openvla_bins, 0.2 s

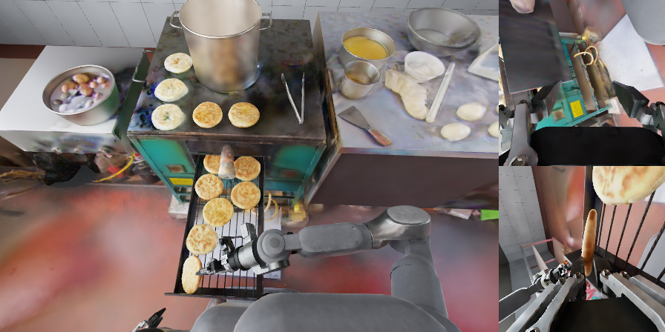R -162 354 776, -78 45 43, 58 28 76, 16. L -300 513 815, 55 -33 77, -33 76 56, 76. Camera 948, 0 -48 -88

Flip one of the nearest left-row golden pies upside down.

132 116 113 129 121 116 14 128 128 128 128 128 128 220
